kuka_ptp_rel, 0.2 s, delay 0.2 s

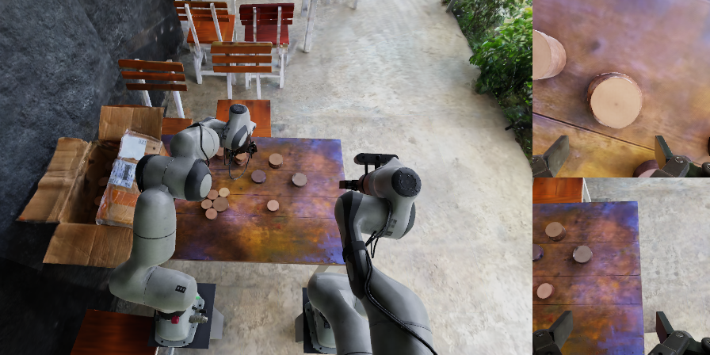R joints -6 -63 -6 -163 -1 126 -9, 350 -345 385, 46 -1 -89, 0 -100 1, 88. L joints -9 41 -9 -93 8 133 -40, 659 100 59, 0 1 -100, 33 -94 -1, 88. Camera -149 -35 1277, 50 1 -86, 4 -100 1

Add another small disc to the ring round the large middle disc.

R: GRIP(87.7)
L: PTP_REL {A1 0.16, A2 1.59, A3 0.03, A4 2.03, A5 0.15, A6 -0.46, A7 0.27}
